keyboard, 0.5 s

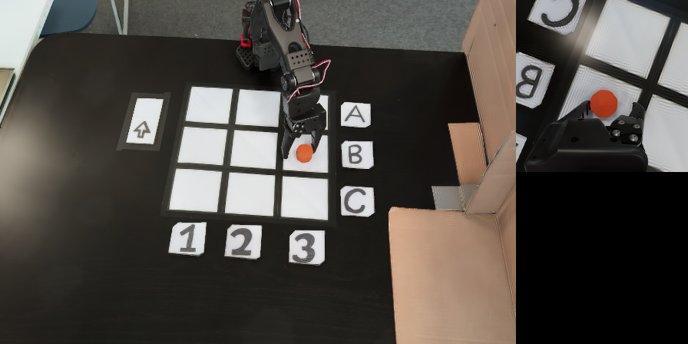R 95 771 501, 13 93 -33, -95 2 -31, 48. Camera 787, 1 86 51, 100 -1 0

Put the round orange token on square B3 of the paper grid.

> a1 r49 w16 i2 q1 j1
